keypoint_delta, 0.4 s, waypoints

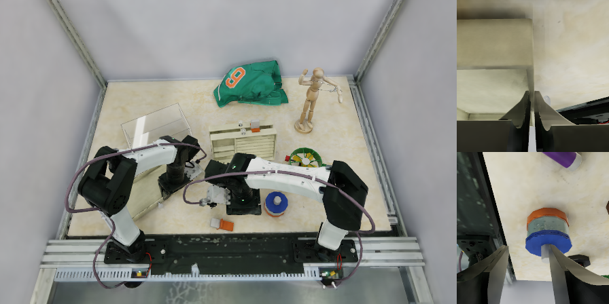R 60 851 287, 7 100 -3, -2 3 100, 44. L -248 931 355, -18 97 -15, 62 -1 -79, 4. Camera 952, -3 87 50, 100 3 0

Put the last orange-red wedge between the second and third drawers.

R344538466513500499530496507 L500500500497500504503500497
